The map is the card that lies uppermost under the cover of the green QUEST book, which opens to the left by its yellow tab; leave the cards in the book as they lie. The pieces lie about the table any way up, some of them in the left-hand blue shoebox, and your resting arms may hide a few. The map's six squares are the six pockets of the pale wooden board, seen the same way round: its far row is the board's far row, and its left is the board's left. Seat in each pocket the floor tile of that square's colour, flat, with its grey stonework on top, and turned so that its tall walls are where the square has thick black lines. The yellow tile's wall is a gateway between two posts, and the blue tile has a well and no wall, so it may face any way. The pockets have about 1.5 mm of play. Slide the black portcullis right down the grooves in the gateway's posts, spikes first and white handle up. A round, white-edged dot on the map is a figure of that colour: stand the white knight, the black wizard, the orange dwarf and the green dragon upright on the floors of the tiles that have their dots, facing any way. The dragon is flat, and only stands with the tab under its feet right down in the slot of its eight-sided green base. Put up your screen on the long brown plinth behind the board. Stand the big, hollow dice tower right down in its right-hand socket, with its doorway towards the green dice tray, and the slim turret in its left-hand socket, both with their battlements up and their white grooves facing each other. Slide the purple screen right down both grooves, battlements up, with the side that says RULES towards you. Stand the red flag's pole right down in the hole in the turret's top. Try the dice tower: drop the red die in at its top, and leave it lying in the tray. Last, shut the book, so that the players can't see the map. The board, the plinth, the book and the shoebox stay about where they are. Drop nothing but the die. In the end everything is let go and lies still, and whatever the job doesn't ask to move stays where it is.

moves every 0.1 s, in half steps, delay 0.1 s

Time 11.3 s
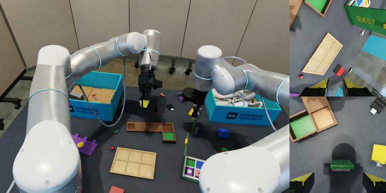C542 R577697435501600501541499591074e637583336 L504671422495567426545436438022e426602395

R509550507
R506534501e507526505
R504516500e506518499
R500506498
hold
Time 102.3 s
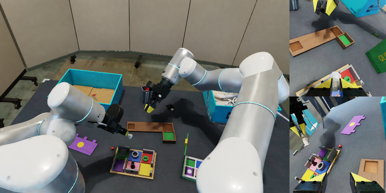C542 R511693438445561443470549582036e600591378 L486687391553581526574471439012e355615305

R543524620521530466500 L481562452481508552490
R543526620521530468500 L485558451481510550490
R543528618521532470500 L486554455482510546490
R543528618521534472500 L487546465485510538490
R545530616521534472500 L491540473487508531490
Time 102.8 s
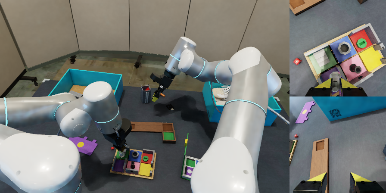C542 R522700469454584472510536593036e592589381 L480702378515599507580493440012e362593332

R547532616524534474500e471522517 L495534484492504521490
R547532616524536478500e470528519 L499532492495504513490
R542530609523534484500 L498528496497502506490
R543530598523532484500 L498522500
R538528579519526486500 L498512502
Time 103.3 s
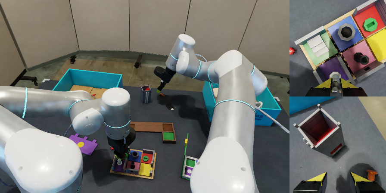C542 R532707498467594503545513588036e583594385 L478710374501600501578500437012e370589347

R530524563515520489500 L500504502
R522524546509514493500
R513524533508508495500
R508524517504504496500
R503524506
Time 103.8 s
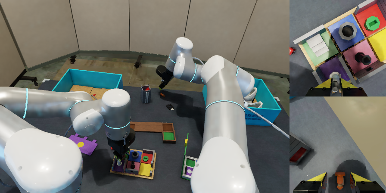C542 R537713511474595518558501582036e576599389 L478711374501600501578500437012e370590348

R502514502
R502506500
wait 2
L500506502
L502512502
L500518500
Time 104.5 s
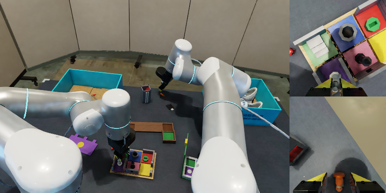C542 R537715511475595518558500582036e574600389 L479712375501600501578500438012e370591348

L500518500
L498516498
L498514500
L498508498
hold
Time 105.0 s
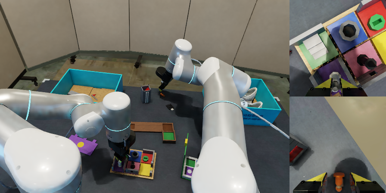C542 R537715511475595518558500582036e574600389 L479715375501600501578500438012e370593350

hold
hold
R500506500 L500502500500500500514
R500512500 L500502500500500500509
R496528500 L500500500500500500505
R494542503
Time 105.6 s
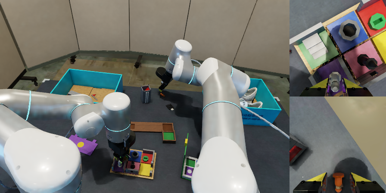C542 R537717512475595518558500581036e572601390 L478716375501600501578500438021e370593350

R496546500
R500544498
R502532500
R506524497
R504512500500500498478
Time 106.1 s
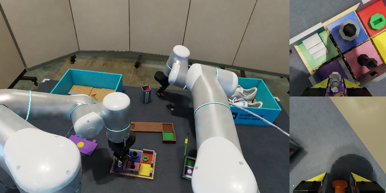C542 R535725512474595518558500582036e564605391 L479716375501600501578500438020e370593350

R504504500500500498478
R502500500500500500487
R502500500500500500493
R502500500500500500493
R502500500500500500493
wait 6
R500492500 L500494500
R500484500 L500486500
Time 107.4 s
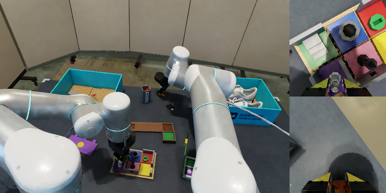C542 R536726512475595518558500582022e564605392 L479716375501600501578500438020e370593349

R496470496498502502490 L500468502502500500500
R493460495 L500454504504500498500
R488458483494510505490 L510450517511500493507
R483466467489518507490 L515452529517498490507
R471468446483524510490 L526446542523498484505
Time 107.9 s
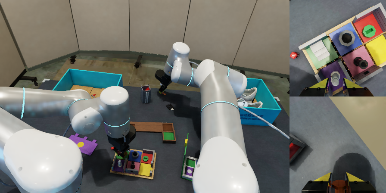C542 R536720509477596515562503578021e572601390 L480707377504600506579500438024e368590344

R467468431477528510490 L531440551528498479500
R460462413473534509490 L538430563536496475500
R457458402469538507490 L543422568540496472500
R450454390467540507490 L545418570539496470500
R452456390466540505490 L543420570539496470500
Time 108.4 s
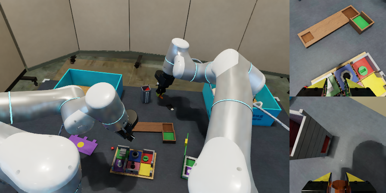C542 R530711489474597501584522550022e583591385 L489690393524591535580502441027e362595333

R453456386466538503490 L538428565536496473500
R455458384464540499490 L535436555530496477500
R457458384464540497490e530464473 L528450544522498482500
R457458385464538497490e530468475 L521458536519498484500
R457456387465538495490 L511474527513498489500
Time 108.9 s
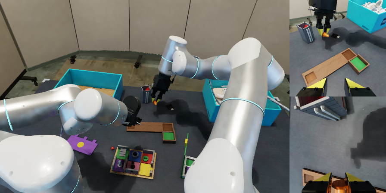C542 R521701461471594481595530503021e590579378 L499674407540571558582501443027e359606329

R459458387463538491490 L506484518507500493500
R459460385463536491490 L501494510e502496504
R461460389465536489490 L499500506e503490506
R468464399469532489490 L498504502
R471470408473526488490
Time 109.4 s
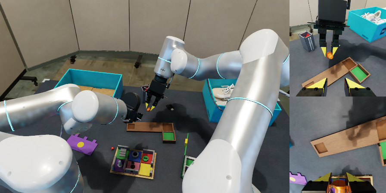C542 R512690435469587463590515459021e593570372 L500671410542566562583500444027e358608329

R477476424477520490490e513488487
R480480440481514494490e513494491
R487486463487510495490
R492492477492506497490
R497496488
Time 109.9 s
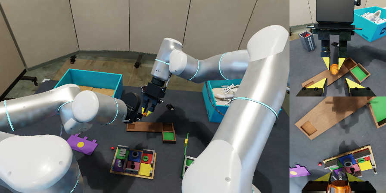C542 R507685421468583454583500444021e595567369 L500671410542566562583500444027e358608329

R499498494
hold
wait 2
L502504504
L507508507
L514518519
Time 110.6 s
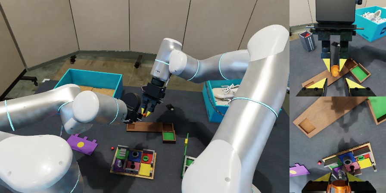C542 R507685420468582453582499443021e595566369 L500672410542566562583500444027e359609330

L519526526
L519528528
L516528525
L512520517
L507514511
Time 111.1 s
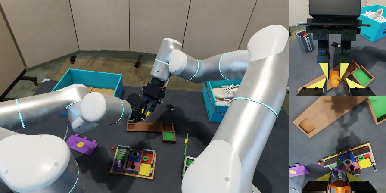C542 R507685420468582453582499443021e595566369 L504677416542566562582500443027e361613338

L505506508500500500480
L502502504500500500480
L500500500500500500490
hold
hold
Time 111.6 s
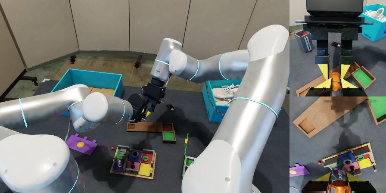C542 R507685420468582453582499443021e595566369 L505678417542566562582500443012e362614340

hold
R500500500500500500514
R500500500500500500510
R502494504500500500506
R505488508
R512478519502498500500
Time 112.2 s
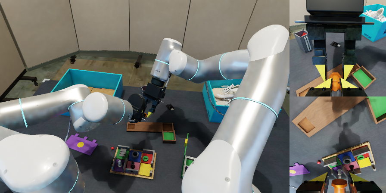C542 R507684419468582452583499444031e595566369 L505678417542566562582500443012e362614340

R517470529
R522482540510494501500
R526498546514490503500
R533516551516484502517
R540528561520478502517
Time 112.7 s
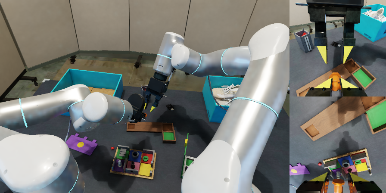C542 R512681426470585456587504450034e595566369 L505678417542566562582500443012e362614339

R549540574526472502514
R554546585528468501506
R561550595530466499500 L501506494496500502490
R563552599530462499500 L503510486494500505490
R565552598530460497500 L507518467489502509490
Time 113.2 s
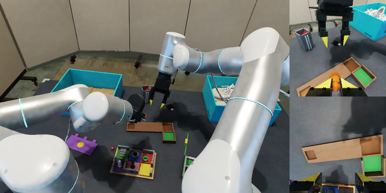C542 R524692445480593470597515482051e592570373 L504680416541568561583500444012e363613340

R567552598530462495500e494540523 L510526453483502514490
R567552596528460493500e492542523 L514538432474504519490
R565552598526460494500 L516548418468504523490
R561548591523464490500 L519558404464506527490
R560544581521468490500 L522562391461508530490
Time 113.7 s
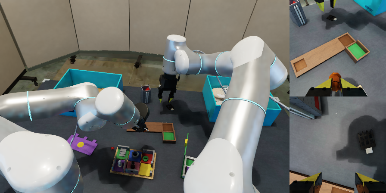C542 R539704469492599488596511524051e590579378 L505690401528586543583501444012e368606349

R549536568515472491500 L522564393459508530490
R543532554513478491500 L521562402461508530504
R530528541509484493500 L515556420466504525490
R522530524506490495500 L514550430472504521500
R513526515 L507544451479502516490
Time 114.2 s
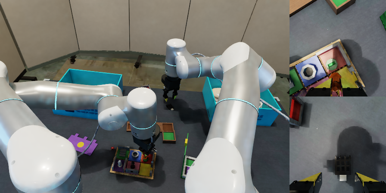C542 R548713482500600499589501545051e586585382 L508705376507599509580500440012e384601370

R506522503 L505540467485502511490
R504512502 L501532486492502505490
R502506502 L500528496
L500516498
L502506498
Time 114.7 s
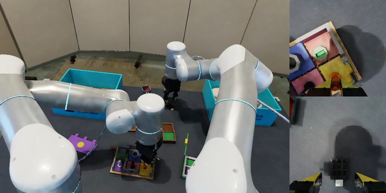C542 R550716483500600500589500546051e585587383 L509713370501600501579500439012e391602377

hold
hold
hold
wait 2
L500506502
L500512502
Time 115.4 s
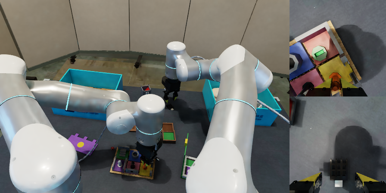C542 R550716483500600500589500546051e585587383 L509713370501600501579500439012e392603377

L498518500
L498520500
L498518500
L498514500
L498508498
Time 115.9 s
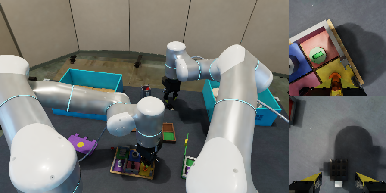C542 R550716483500600500589500546051e585587383 L509717370501600501579500439012e393603378

L498504498
hold
hold
R500506500 L498502500500500502514
R500512500 L498500500500500502509
R500528498 L500500500500502500506
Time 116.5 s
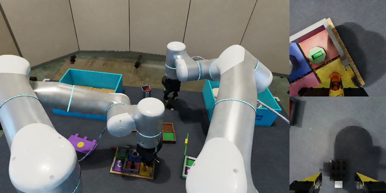C542 R550717483500600500589500546051e584588384 L509718370500600501579500439018e394604379

R500540498
R504544498
R504542498
R506530499
R506520499
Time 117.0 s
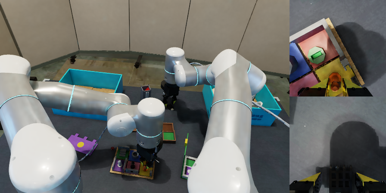C542 R549726483500600500589500547051e582592386 L509718370500600501579500438021e394604379

R504508500500500500477
R504502500500500500477
R502500500500500500487
R502500500500500500492
R502500500500500500492
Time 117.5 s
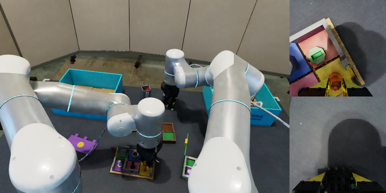C542 R550727483500600500588500547037e581593386 L509718370500600501579500438021e393603379

R502500500500500500492
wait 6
R498492500 L500492500
R498484500 L500484500
R496468496498504500490 L502464502502502500500
R495458492496506502490 L503452506502504498500
R484456481495514507490 L508452517507514493500
R479462470489520507490 L507460529511522493500
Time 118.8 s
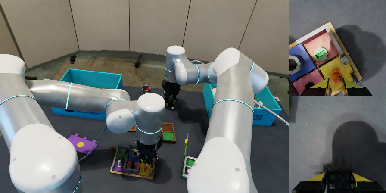C542 R549721482499600498590502543037e584590384 L509711371501600502576500435021e391602376

R467460449481528510490 L508460541517534492500
R460452441477536512490 L509456555523540490500
R457440432473542513490 L510446565529548489500
R455434424469546511490 L511440573533554491500
R450434418465546507490 L511438577537554492500
